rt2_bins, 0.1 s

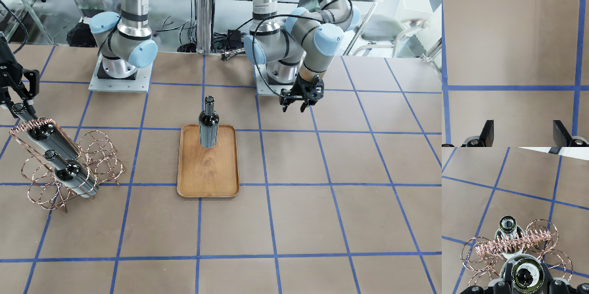R 491 -431 331, 48 14 -87, 28 -96 0, 31. L 295 342 121, 0 0 -100, 1 -100 0, 64. Camera 872 11 825, -50 6 -86, 2 100 6

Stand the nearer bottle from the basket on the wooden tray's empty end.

0 128 128 133 128 128 128 255 128 128 128 128 128 128 68
